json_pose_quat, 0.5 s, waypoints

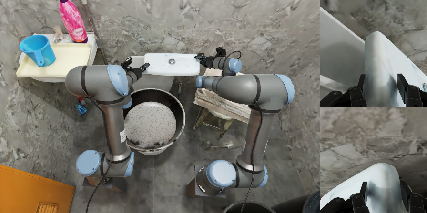R 753 -231 777, 64 58 -50, -3 -64 -77, 49. L 664 117 772, 86 -37 -34, 3 -64 77, 47. Camera -179 -32 1666, 51 3 -86, 7 -100 1
{"right": {"position": [0.753, -0.231, 0.777], "rotation": [0.395, -0.853, 0.157, -0.302], "gripper": 0.049}, "left": {"position": [0.664, 0.117, 0.772], "rotation": [0.360, 0.789, 0.223, 0.446], "gripper": 0.047}}

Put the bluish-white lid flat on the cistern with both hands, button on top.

{"right": {"position": [0.793, -0.114, 0.767], "rotation": [0.396, -0.857, 0.145, -0.296], "gripper": 0.012}, "left": {"position": [0.693, 0.227, 0.764], "rotation": [0.356, 0.787, 0.233, 0.447], "gripper": 0.009}}
